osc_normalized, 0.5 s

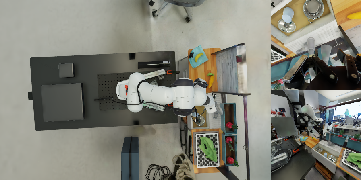R 613 -107 178, 43 -13 -89, 42 91 7, 53. Camera 12 62 2009, -1 -3 -100, 100 -1 -1

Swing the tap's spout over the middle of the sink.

[0.098, -0.028, -0.056, -0.001, -0.018, -0.011, -0.23]
